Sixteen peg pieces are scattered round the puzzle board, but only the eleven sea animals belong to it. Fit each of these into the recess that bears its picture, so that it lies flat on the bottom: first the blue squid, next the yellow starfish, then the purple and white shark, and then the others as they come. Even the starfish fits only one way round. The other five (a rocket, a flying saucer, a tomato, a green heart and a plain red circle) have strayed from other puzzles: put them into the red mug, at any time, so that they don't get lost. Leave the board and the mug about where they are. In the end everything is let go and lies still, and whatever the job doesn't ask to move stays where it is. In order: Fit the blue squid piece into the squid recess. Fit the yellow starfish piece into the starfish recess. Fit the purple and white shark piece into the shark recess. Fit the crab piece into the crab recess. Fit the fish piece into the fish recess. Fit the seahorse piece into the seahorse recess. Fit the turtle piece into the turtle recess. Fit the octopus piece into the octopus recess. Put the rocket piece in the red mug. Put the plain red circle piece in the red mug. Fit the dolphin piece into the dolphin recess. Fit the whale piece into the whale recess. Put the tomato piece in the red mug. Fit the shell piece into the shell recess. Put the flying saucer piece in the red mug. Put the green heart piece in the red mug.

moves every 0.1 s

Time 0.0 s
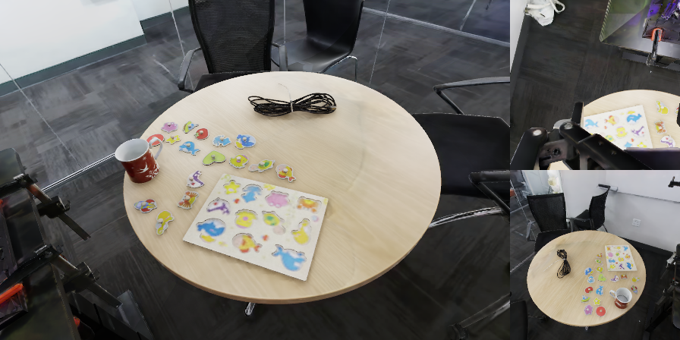C547 R443493312498591460420523556089e344428274

R500514500
R500528500
R503552505501499500500
R505569510502499499500
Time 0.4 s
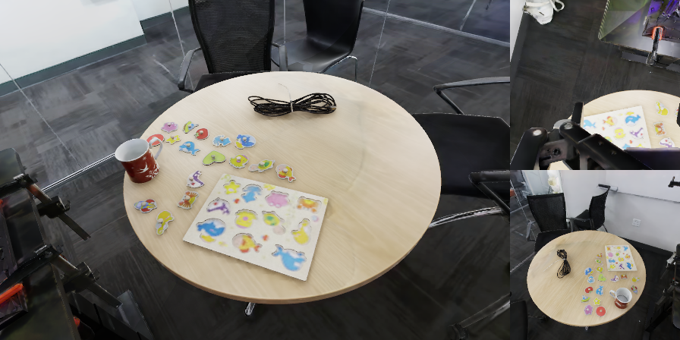C547 R443498312498591460419522555089e344427274

R511583523505498499500
R516589535508497499500
R520591548511496500500
R523591556512495500500
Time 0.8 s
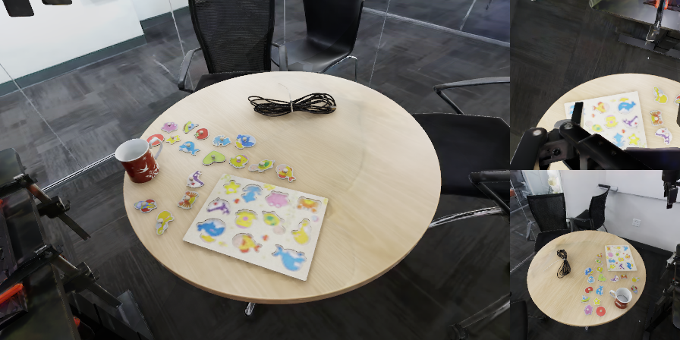C547 R447523321501594465417520552089e351426278

R525590559513495501500
R526590561513495501500
R527590561513495502500
R529591561513494502500
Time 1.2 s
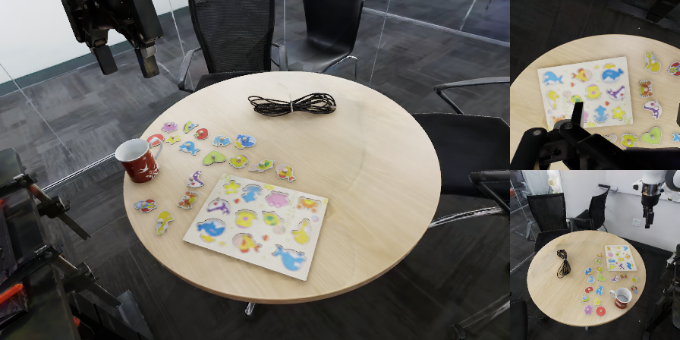C547 R453550339502598478414513549089e367427291

R531591560512493502500
R534590561512492502500
R535590561512492502500
R535590560511493502500
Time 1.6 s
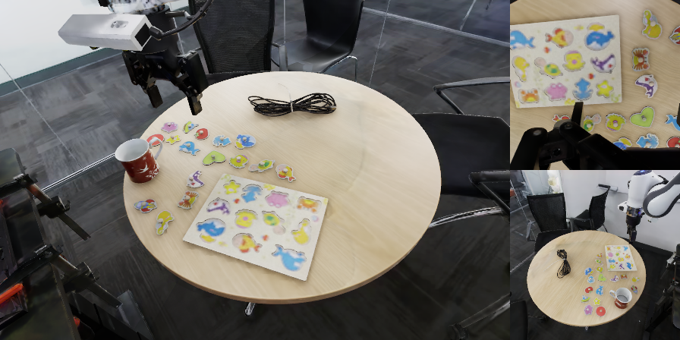C547 R458577355502600491410506544089e385435307

R530582548509494502500
R526574536507495502500
R521552523505497501500
R517532514503498500500
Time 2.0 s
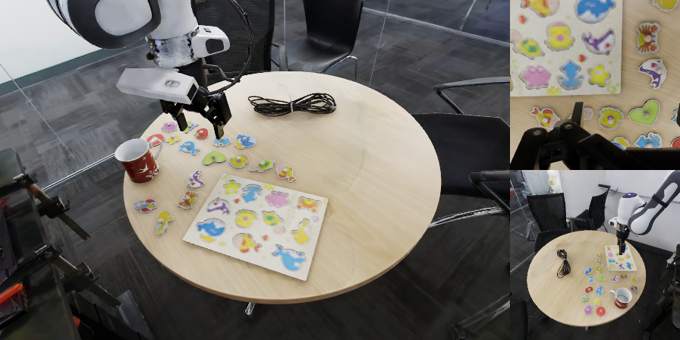C547 R463601367500600498408501540089e401449320

R513513510
R510502508
R508497506
R506496505
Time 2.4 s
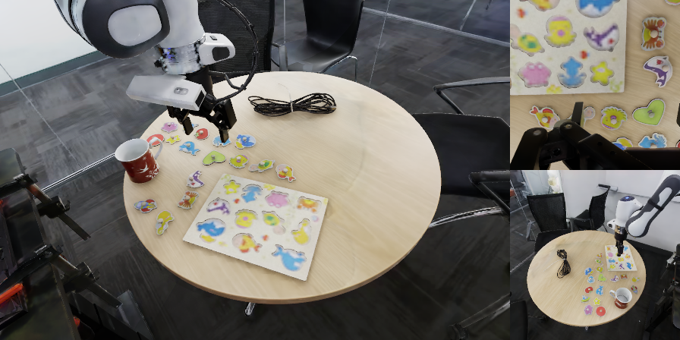C547 R465604368500600498408501540089e403452322

R505497504
R505498504
R504498503
R503499502
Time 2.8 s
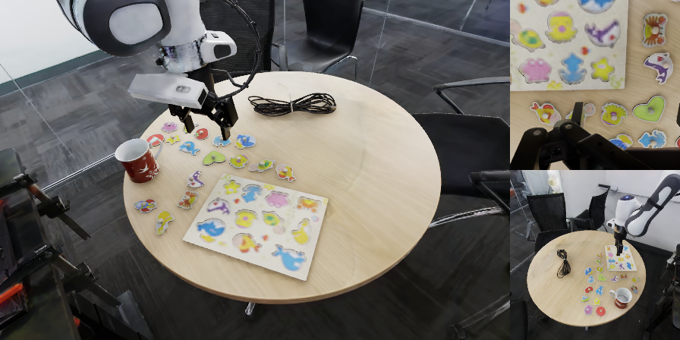C547 R466603369501600499408501539089e404452321

hold
hold
hold
hold
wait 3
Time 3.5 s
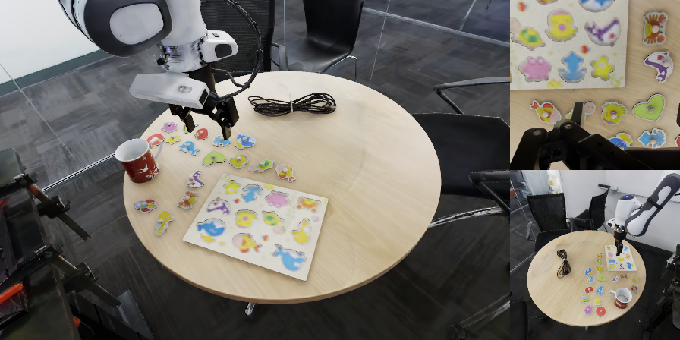C547 R466603369500600500408501539089e404452321

R500503504500500501460
R500506508500499500460
R498519529500496500460
R496533547500494500460
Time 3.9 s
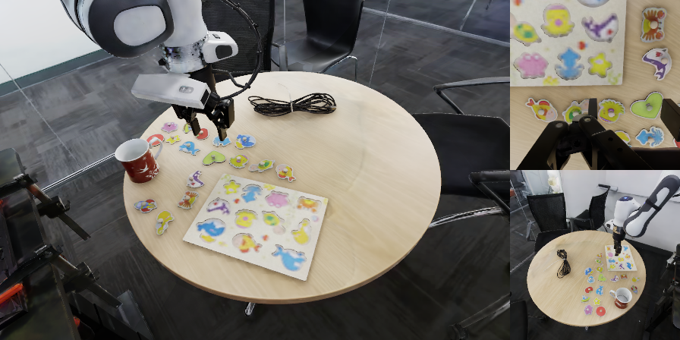C547 R465605373500600500407500537060e405455323

R494552571500490500466
R494567586499488500476
R495577595498487499486
R497582597498487499500
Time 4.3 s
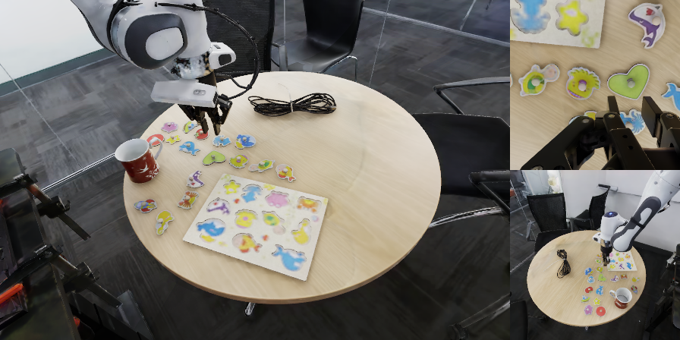C547 R461618393499600502404498527030e408468334

R501576586497489498500
R504567575497491498500
R509548551497495498500
R511531532497497498500
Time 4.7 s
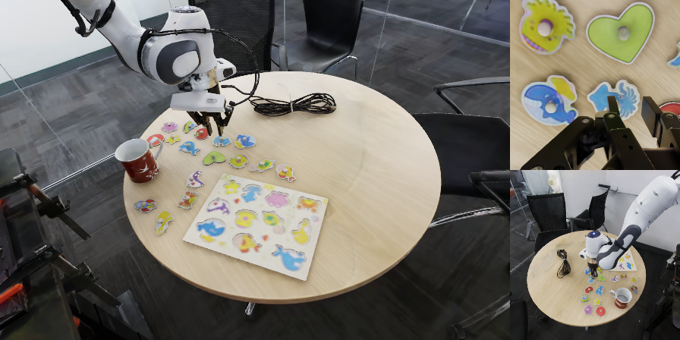C547 R457638416498600502401498516030e408493346

R511515516497499498500
R510505507497500498500
R506500503497500498500
R504499501497500498500
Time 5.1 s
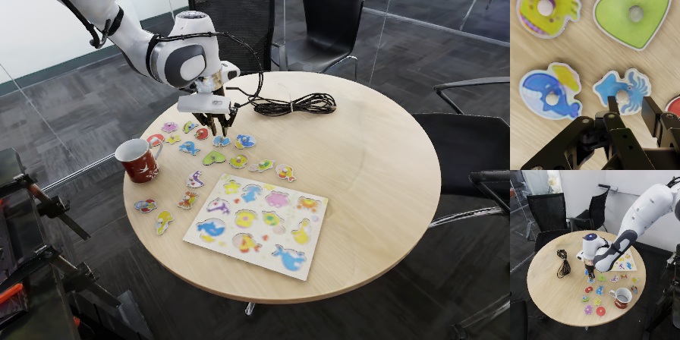C547 R460642420499600503401498515030e408500347

R502499499497500498500
R501500498496500499500
R501500499497500499500
hold
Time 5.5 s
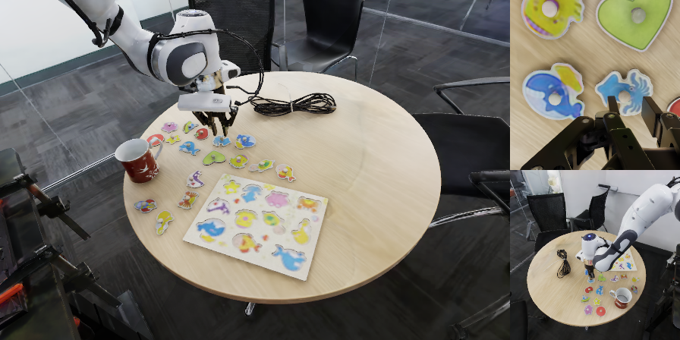C547 R460642420499600501401499515030e408500347

hold
hold
hold
hold
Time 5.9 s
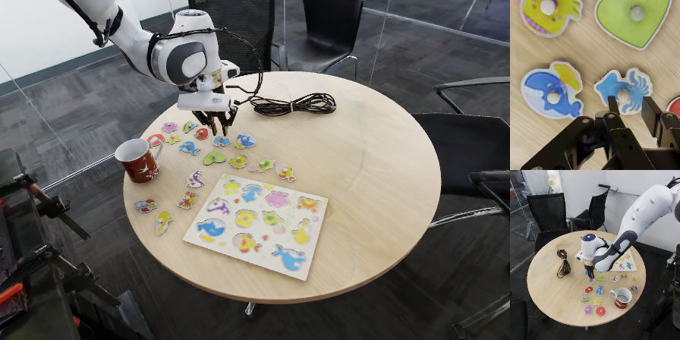C547 R460642420499600500401499515030e408501347

hold
R501503499
R501507499
R501511500
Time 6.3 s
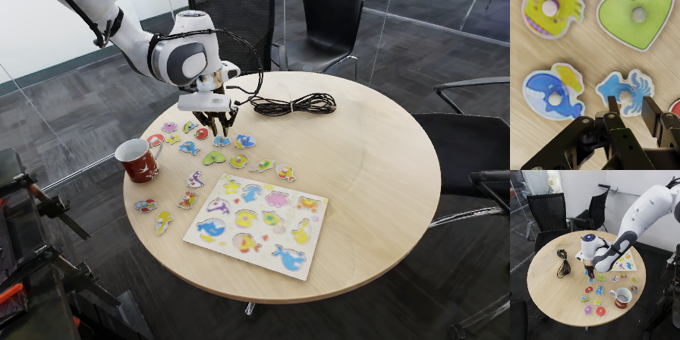C547 R460643420500600500401500515030e408501348

R501515500
R501514501
R501512501
R501507502
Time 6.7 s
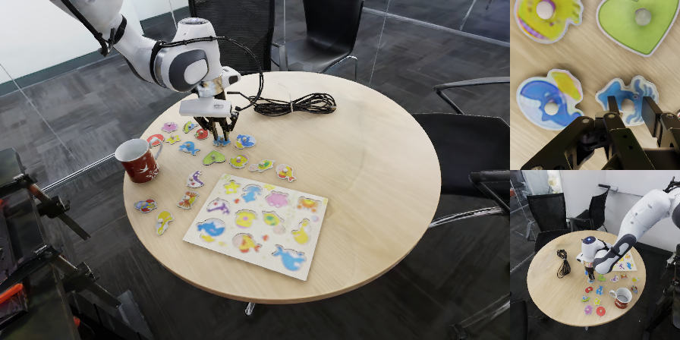C547 R460647419500600499401500515030e408504348

R501504502
R501501502
R501500502
hold
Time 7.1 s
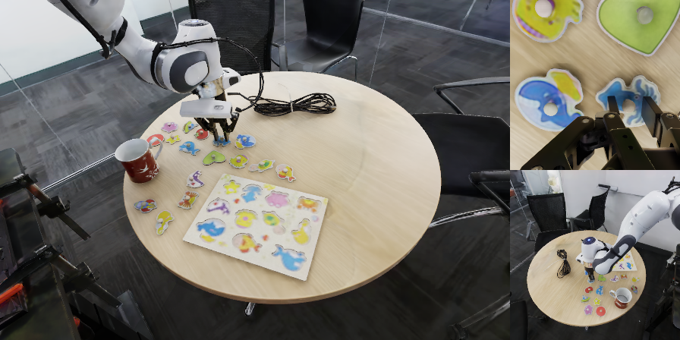C547 R460647420500600499401500515030e408505348

hold
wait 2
R500501500500500500470
R500501500500500500470
R500501501500500500473
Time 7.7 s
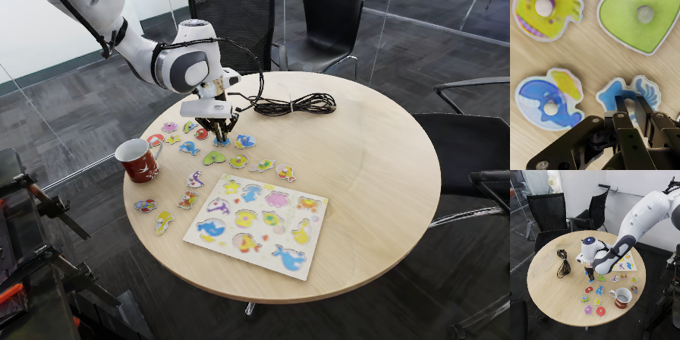C547 R460647420500600500401500515014e408505348

R500500500500500500484
R500496500500500500488
R500492500500500500488
R500476499500501500488
R500460498
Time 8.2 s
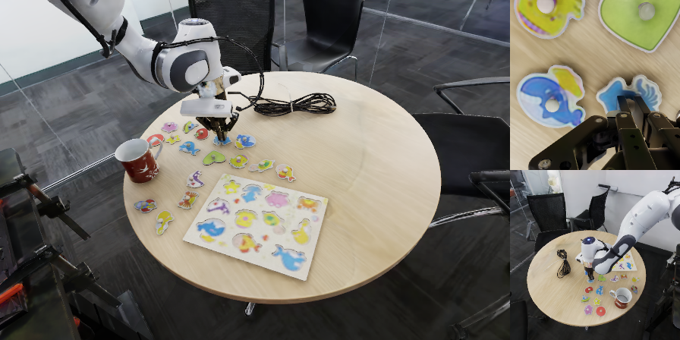C547 R461646421500600500401500515012e408504348

R504452486499510500490
R505449472498519500490
R509460445497536501490
R512473425497550501490
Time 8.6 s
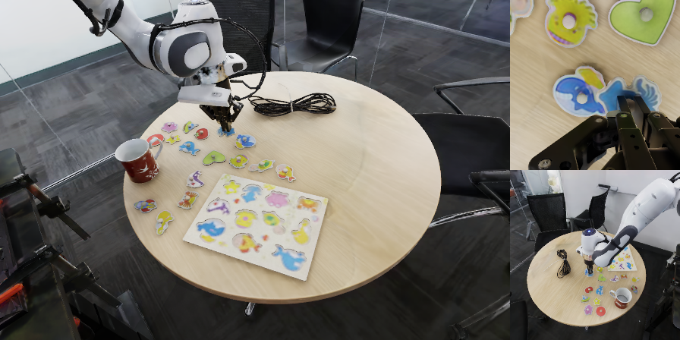C547 R467636416502600499407503536012e408496346

R516486410498561501490
R518494404498567500490
R518502404498570501490
R518506406499572501490
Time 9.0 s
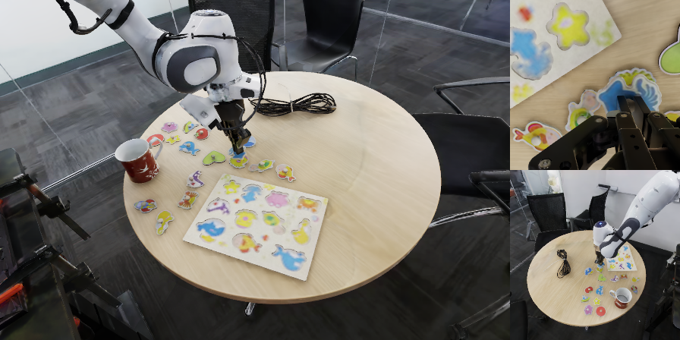C547 R477637389501600494449506586012e410489343

R518510413500569501490
R517513419500566501490
R512513439500551501490
R506514457501537501490
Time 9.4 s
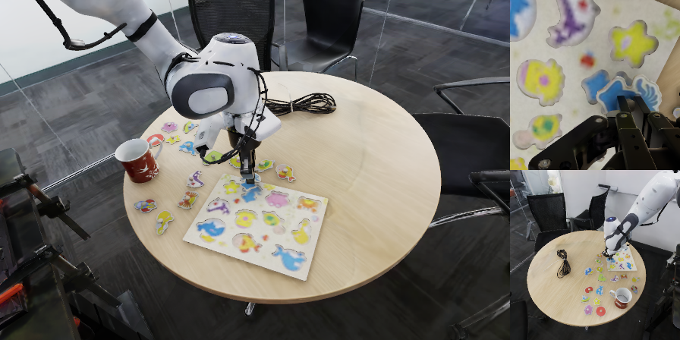C547 R485641366497600493507508599012e414490339

R499511478501522501490
R495508491501512501490
R495504498502507500490
R496502500502505500490
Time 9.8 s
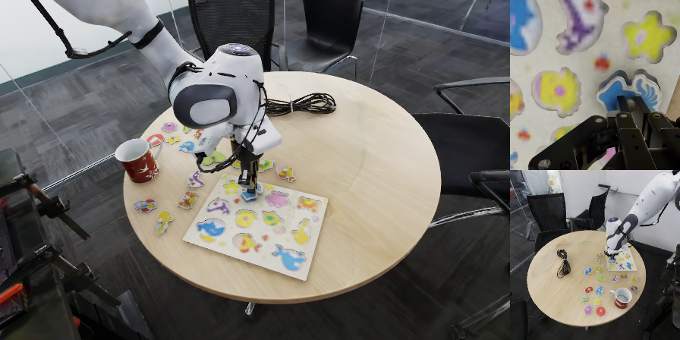C547 R485643362496600492519508598012e415491338

R496501500502504500490
R496501500502503500490
R496501500502502500490
R496501500502502500490
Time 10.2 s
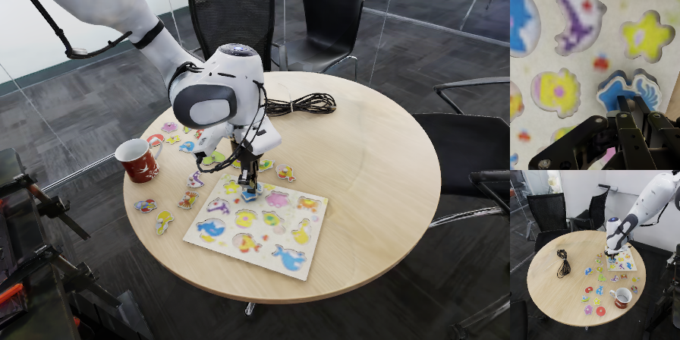C547 R485643363496600493521508598012e415491338

R496501500
R496501499
R496500498
R497499498
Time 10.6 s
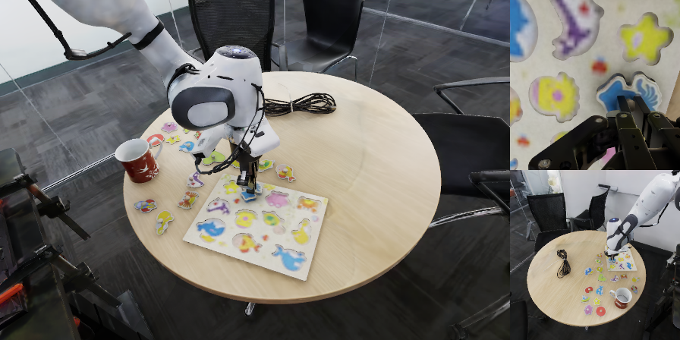C547 R485644363496600494522507597012e415491339

R498498499
R499497499
R500497500
R500497500
R500497500
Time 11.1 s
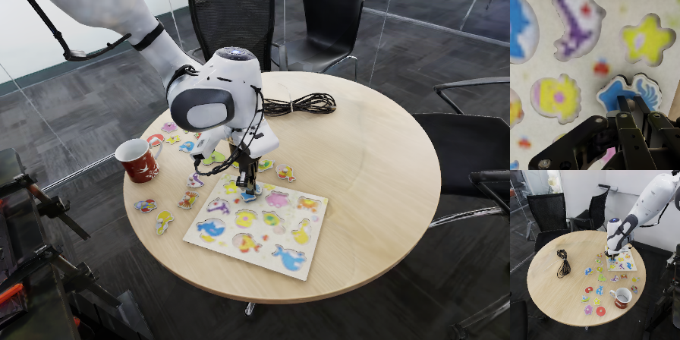C547 R484644362496600494522507597012e415491338

R500497500
R500497500
R499498500
R498499500
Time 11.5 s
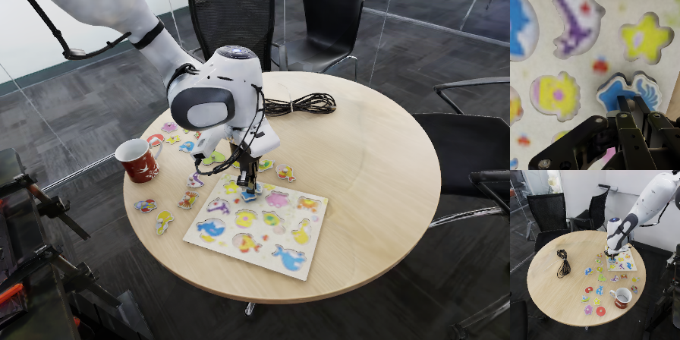C547 R485643363496600495522506597012e416491338

R498499500
R498502499
R499503499499500499490
R500506499
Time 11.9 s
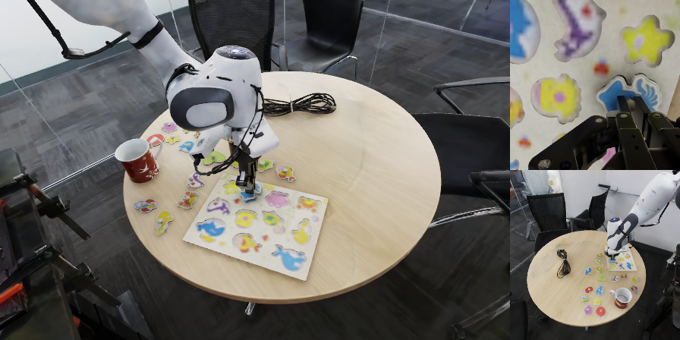C547 R484643362495600494522506597012e416491338

R500508500
R501509500
R502511501
R503511500
